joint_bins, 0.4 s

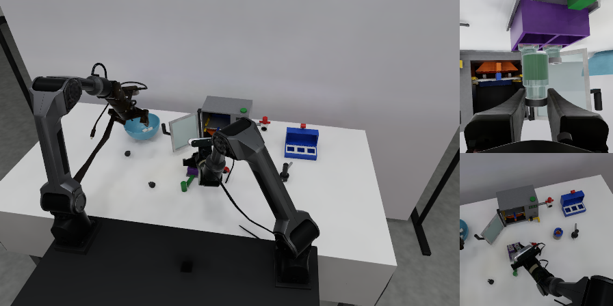R joints 47 133 -58 36 -49 -9, 389 35 94, 86 35 -38, -35 93 7, 22. L joints 0 110 -73 -1 29 1, 461 307 155, 46 -3 -89, -1 100 -4, 86. Camera -498 -229 888, 75 13 -65, 18 -98 0

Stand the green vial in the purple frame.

120 129 129 110 137 156 39 128 128 128 128 128 128 222
